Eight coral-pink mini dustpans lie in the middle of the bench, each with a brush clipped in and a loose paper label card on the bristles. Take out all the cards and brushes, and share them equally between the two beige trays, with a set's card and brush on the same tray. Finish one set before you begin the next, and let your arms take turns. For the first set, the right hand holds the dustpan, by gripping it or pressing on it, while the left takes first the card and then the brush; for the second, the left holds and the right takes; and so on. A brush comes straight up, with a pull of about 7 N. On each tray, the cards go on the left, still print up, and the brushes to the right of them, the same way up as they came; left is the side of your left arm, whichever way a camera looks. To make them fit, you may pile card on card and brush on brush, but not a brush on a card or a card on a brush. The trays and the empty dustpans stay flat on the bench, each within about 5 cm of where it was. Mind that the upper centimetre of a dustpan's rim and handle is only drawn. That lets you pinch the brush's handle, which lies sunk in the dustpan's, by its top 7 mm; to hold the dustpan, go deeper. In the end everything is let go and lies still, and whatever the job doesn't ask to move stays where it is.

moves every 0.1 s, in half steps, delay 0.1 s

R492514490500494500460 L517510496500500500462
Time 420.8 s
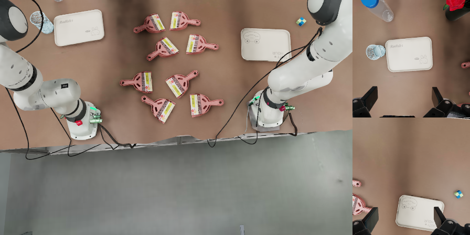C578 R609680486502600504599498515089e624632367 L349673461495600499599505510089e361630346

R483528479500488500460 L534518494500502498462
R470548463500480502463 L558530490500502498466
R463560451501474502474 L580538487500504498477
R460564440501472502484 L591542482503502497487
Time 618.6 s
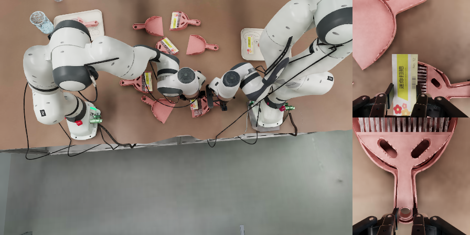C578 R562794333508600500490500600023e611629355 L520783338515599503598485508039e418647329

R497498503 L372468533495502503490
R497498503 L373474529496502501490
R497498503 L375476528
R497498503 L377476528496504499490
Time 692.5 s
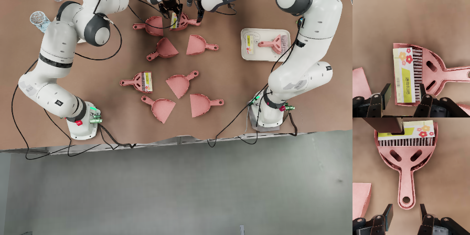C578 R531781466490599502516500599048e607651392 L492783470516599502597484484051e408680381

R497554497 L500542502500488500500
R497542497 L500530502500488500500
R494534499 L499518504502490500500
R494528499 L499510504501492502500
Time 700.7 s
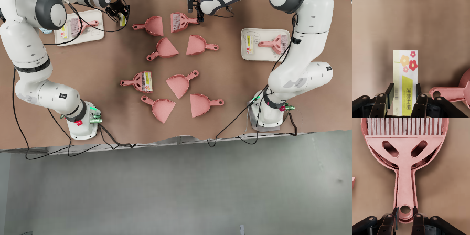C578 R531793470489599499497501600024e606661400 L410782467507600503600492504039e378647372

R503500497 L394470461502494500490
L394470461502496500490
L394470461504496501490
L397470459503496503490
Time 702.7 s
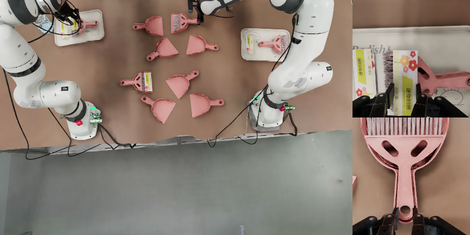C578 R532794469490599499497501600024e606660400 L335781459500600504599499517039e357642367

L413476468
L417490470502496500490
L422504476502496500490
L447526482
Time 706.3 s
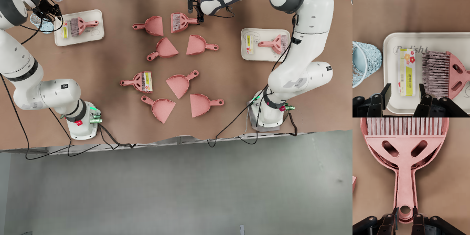C578 R531793469490599499498501600023e606660400 L318769455499600506598500519050e354637359

L503498495
hold
L501504502
L499504504
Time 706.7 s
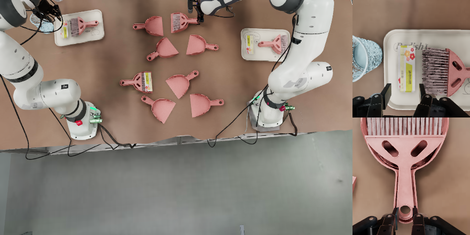C578 R531793469490599499498501600023e606660400 L318768454499600505598500520050e354636358

L497502505
L497502505
L497502505
L499502506
L499502506
L499502506
L507504512500504500500e500504508
L533508531502514499500e504510517
L576516559503532497500e510518534
L628526590507552496500e516528550
L683538617511570490500e524540568
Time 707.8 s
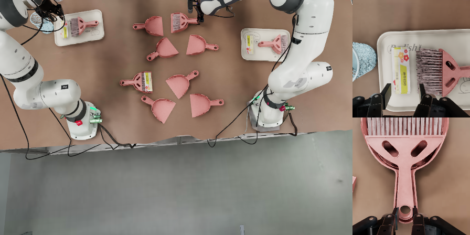C578 R531793469490599499498501600023e606660400 L324768457500600506599500512050e355637359

L734548634514584487500e531552582
L678542603512562486500e522546568
L707544603515570483500e527554573
L745544598518582480500e533562574
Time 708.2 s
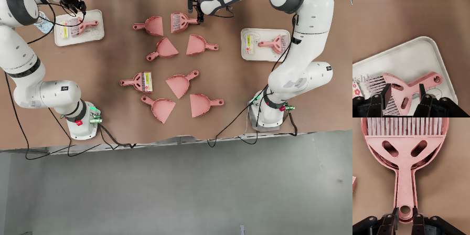C578 R531793469490599499498501600023e606660400 L355773471506599508597496476050e360642367

L693534578517564482500e524550560
L748534572518572478500e535560565
L791532558522582471500e545570567
L725524547519564476500e534558554
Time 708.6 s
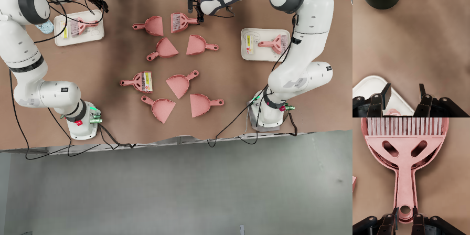C578 R531793469490599499498501600023e606660400 L395777480520597510578491438050e367649375

L766520533522568471500e541566556
L791514517525574465500e547574557
L724508514520556470500e534560546
L746500499521558466500e542568546
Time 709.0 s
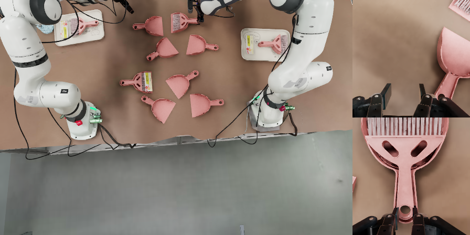C578 R531793469490599499498501600023e606660400 L437779480536593509549489413050e374656381

L753492488524558463500e545572542
L771480474525562457500e547576541
L763474466525556457500e550576538
L725474469523546458500e545572532
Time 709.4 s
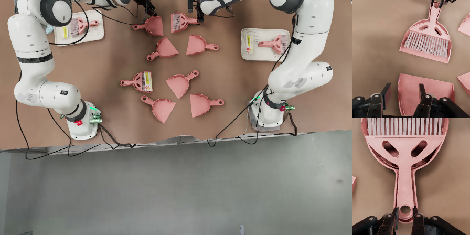C578 R531793469490599499498501600023e606660400 L469777474550586504522492403050e380663385

L672476482519532466500e535562525
L610482499515520473500e522548520
L558488515509510482500e508534517
L525492523505502487500
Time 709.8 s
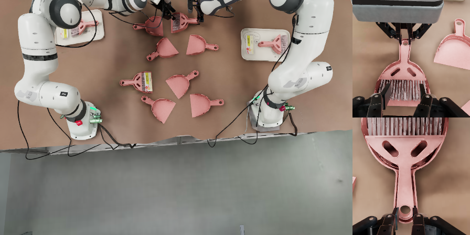C578 R531793469490599499498501600023e606660400 L495774466562579500502498400050e386669387

L510494525504500491500
L509494521502498490500
L508494518502498490500
L508496517502498492500
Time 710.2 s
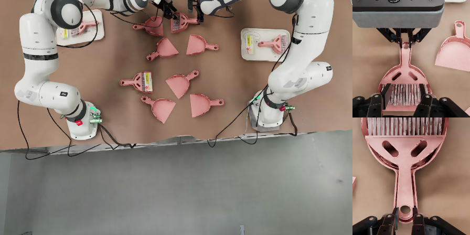C578 R531793469490599499498501600023e606660400 L496773468563578500501499400050e386670388

L507496514502498492500
L506498510
L503498505
hold
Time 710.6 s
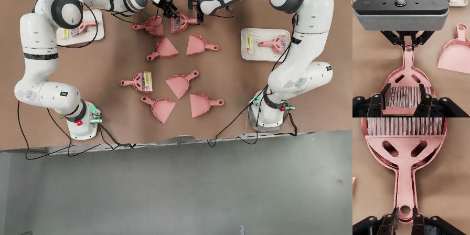C578 R531793469490599499498501600023e606660400 L497773469565576501502500400050e386672389

hold
hold
hold
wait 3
L517510498500500498488
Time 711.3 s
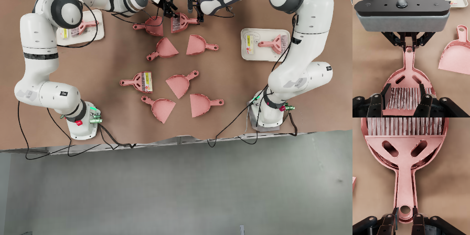C578 R531793469490599499498501600024e606660400 L497773470566575501502500400050e386672389

L533518498500500494488
L558532500499500487492
L578544503501500482500
L585550507501498480500
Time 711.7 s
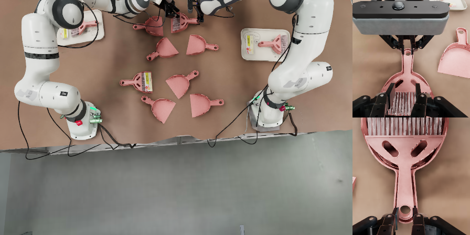C578 R531793469490599499498501600024e606660400 L501774469568573501502500400038e386675390

L582550509501498480500
L571542512500498484500
L558536515502498486500
L547530516502498490500
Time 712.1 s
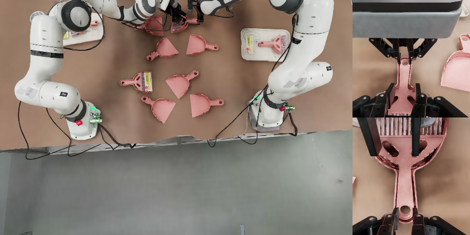C578 R531793469490599499498501600024e606660400 L511781468574567501502499400038e390685393

L538524514502498492500
L532522510501498494500
L527514509
L523514508
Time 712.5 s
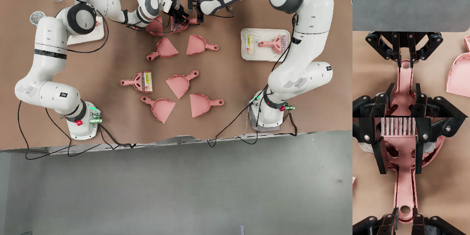C578 R531793469490599499498501600024e606660400 L515785469577564502503499400038e392692394

L521516507
L519518505
L518520503502500499500
L516516502
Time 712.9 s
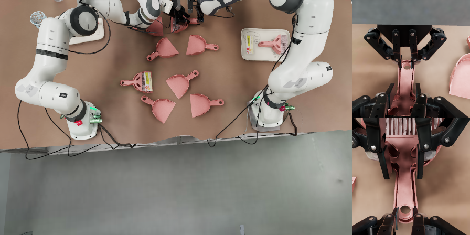C578 R531793469490599499498501600024e606660400 L517788469577564502503499400038e393695394

L514510503
L512506503
L512502503
L510500502
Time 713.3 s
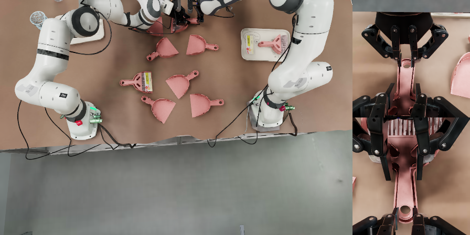C578 R531793469490599499498501600024e606660400 L517789470577564502503499400038e394696394

L510500502
L510502502
L506502501
L504504501
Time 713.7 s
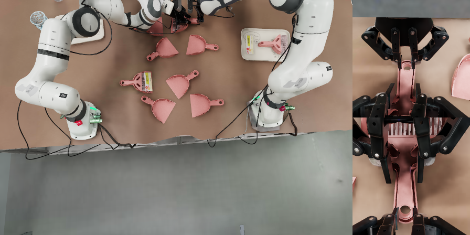C578 R531793469490599499498501600023e606660400 L518788470577563502503500400038e394697393

hold
hold
hold
hold
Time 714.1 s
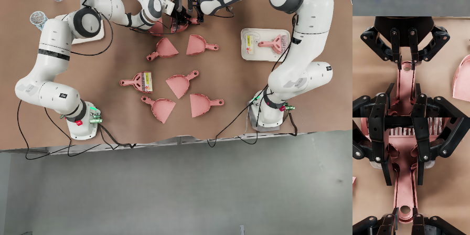C578 R531793469490599499498501600023e606660400 L519789470578563503503500400038e395697393

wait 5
L496500499500502500462
L499500498500502500462
L499500498500502500466
L499500498498502500477
